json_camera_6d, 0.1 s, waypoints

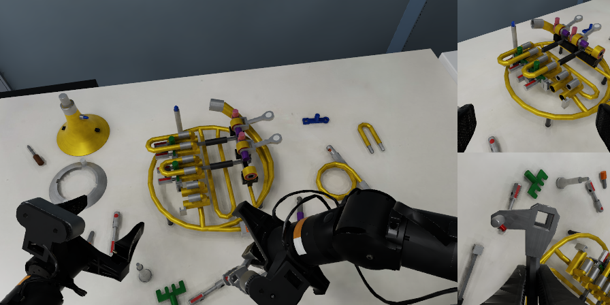R 38 154 560, -46 34 82, -71 -70 -11, 10. L -186 100 580, 39 -45 80, 90 36 -24, 100. Camera 736, 0 -55 -83
{"right": {"position": [0.038, 0.154, 0.560], "rotation": [-0.535, 0.627, -0.566, -0.706, -0.700, -0.107], "gripper": 0.010}, "left": {"position": [-0.186, 0.100, 0.580], "rotation": [0.180, -0.818, -0.546, 0.904, 0.357, -0.237], "gripper": 0.100}}

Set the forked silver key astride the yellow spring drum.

{"right": {"position": [0.037, 0.147, 0.554], "rotation": [-0.529, 0.638, -0.560, -0.703, -0.699, -0.132], "gripper": 0.000}, "left": {"position": [-0.185, 0.100, 0.579], "rotation": [0.182, -0.817, -0.547, 0.901, 0.362, -0.241], "gripper": 0.100}}
